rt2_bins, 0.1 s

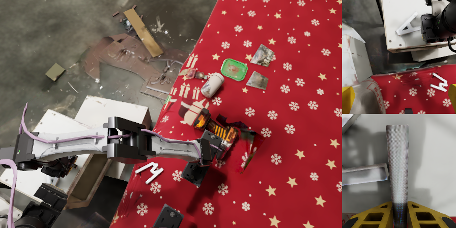R 389 109 436, 2 2 -100, 12 -99 -2, 12. L 277 211 657, 46 0 -89, 3 -100 1, 94. Camera 37 19 1180, 18 -31 -93, -86 -50 0

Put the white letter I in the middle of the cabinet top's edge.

0 128 127 126 127 129 128 255 128 128 128 128 128 128 0
